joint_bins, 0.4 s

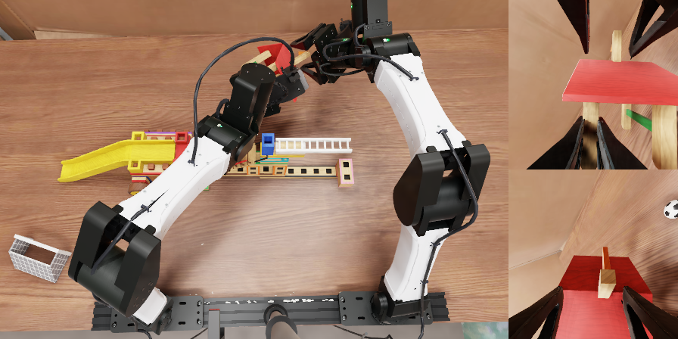R joints 8 121 111 -41 -35 64, 529 -78 212, 44 65 -62, -46 -43 -77, 53. L joints -33 101 75 -1 -17 49, 470 5 232, 87 -23 -45, -50 -44 -75, 13. Camera 27 32 872, 34 0 -94, -2 -100 -1

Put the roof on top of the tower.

128 129 128 129 129 129 153 128 128 128 128 128 128 0
